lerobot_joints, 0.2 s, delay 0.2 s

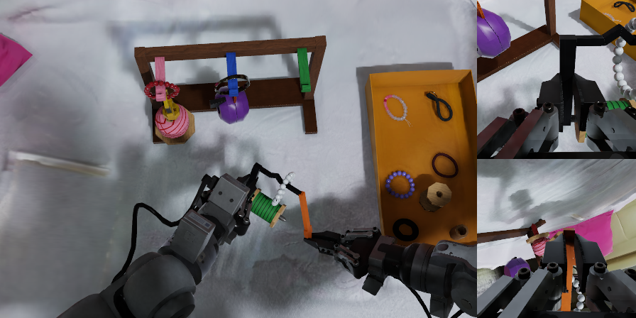R joints 8 34 -99 95 -100 -19 18, 379 -70 125, 27 84 -47, -81 46 37, 10. L joints 58 -53 14 -116 -37 29 -22, 462 38 178, 74 -41 -54, -49 -87 -1, 12. Camera 146 40 1229, 32 2 -95, 7 -100 0
{"right_j1.pos": 7.9, "right_j2.pos": 34.3, "right_j3.pos": -98.9, "right_j4.pos": 94.8, "right_j5.pos": -100.4, "right_j6.pos": -19.3, "right_j7.pos": 18.1, "right_grip.pos": 10, "left_j1.pos": 57.7, "left_j2.pos": -52.6, "left_j3.pos": 14.4, "left_j4.pos": -115.6, "left_j5.pos": -37.0, "left_j6.pos": 29.5, "left_j7.pos": -21.9, "left_grip.pos": 12}

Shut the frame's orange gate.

{"right_j1.pos": 0.1, "right_j2.pos": 37.7, "right_j3.pos": -93.5, "right_j4.pos": 90.7, "right_j5.pos": -100.4, "right_j6.pos": -25.2, "right_j7.pos": 17.4, "right_grip.pos": 3, "left_j1.pos": 57.7, "left_j2.pos": -52.7, "left_j3.pos": 14.4, "left_j4.pos": -115.7, "left_j5.pos": -37.1, "left_j6.pos": 29.3, "left_j7.pos": -21.7, "left_grip.pos": 0}
